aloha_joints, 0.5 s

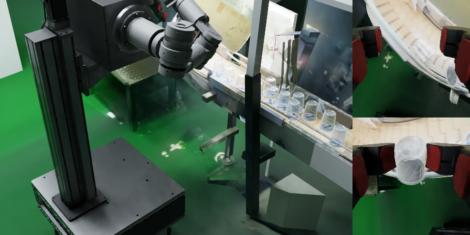R joints 165 -116 21 63 36 -84 -86, 650 89 150, 52 29 -80, -13 -90 -41, 31. L joints -144 -88 150 -121 -20 129 -96, 638 268 218, 58 4 -81, 32 -93 19, 106. Torso joints 526. Base. Head 0 41. Camera -693 -1310 1121, 52 61 -59, 76 -65 0
[-2.507, -1.534, 2.624, -2.105, -0.350, 2.243, -1.671, 1.00, 2.884, -2.026, 0.363, 1.099, 0.624, -1.469, -1.508, 0.29, 0.526, 0.000, 0.000, 0.000, 0.000, 0.718]

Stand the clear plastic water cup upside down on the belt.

[-2.506, -1.532, 2.624, -2.109, -0.350, 2.242, -1.671, 1.00, 2.866, -2.008, 0.069, 1.114, 0.554, -1.353, -1.813, 0.20, 0.526, 0.000, 0.000, 0.000, 0.000, 0.717]
